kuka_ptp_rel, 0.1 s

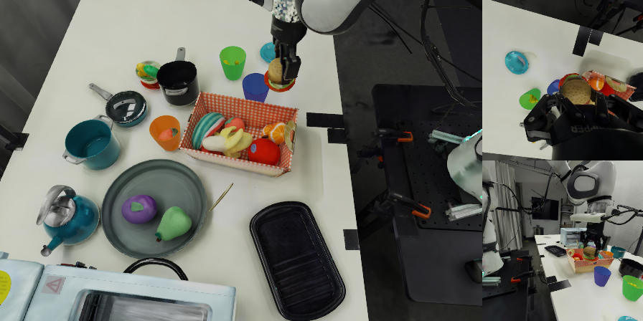R joints -6 9 -15 -133 5 141 -39, 481 -190 170, -1 1 -100, -23 97 2, 63. Camera 551 354 739, 3 -46 -89, -100 -6 0

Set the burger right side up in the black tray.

PTP_REL {A1 0.60, A2 -0.94, A3 0.58, A4 -0.67, A5 -0.41, A6 -0.21, A7 1.50}
GRIP(22.7)
